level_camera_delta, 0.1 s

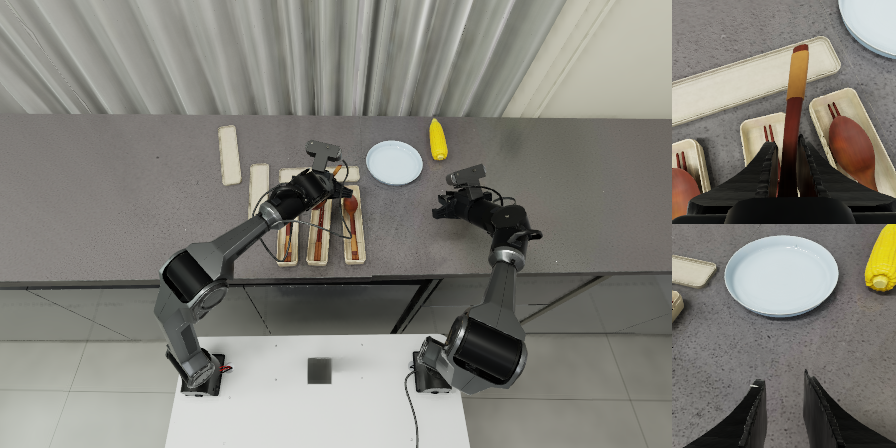R 277 690 483, -29 62 73, 93 0 36, 16. L -10 708 529, 15 77 62, 96 4 -28, 10. Camera 826, 2 86 51, 100 -2 0

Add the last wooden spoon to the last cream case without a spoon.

R500500500500500500499 L481522460512474503490
